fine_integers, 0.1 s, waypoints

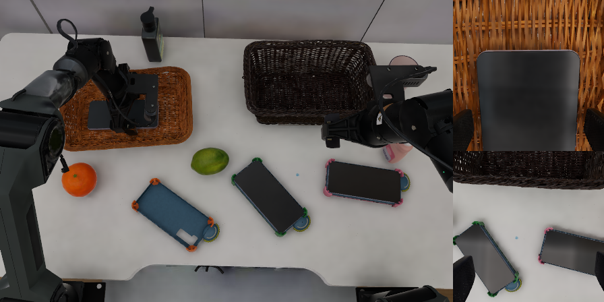R 296 -227 237, 31 13 -94, 12 -99 -9, 99. L 418 216 35, -6 -16 -99, -100 -5 7, 91. Camera 3 1 907, 35 0 -94, 2 -100 1
29630,-22664,23739,-29838,-1642,-4883,9890,41770,21578,3483,21740,-20472,981,9122

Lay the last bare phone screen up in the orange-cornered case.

29543,-22669,23754,-29773,-1497,-4896,9960,41801,21512,3485,21764,-20421,1001,4975
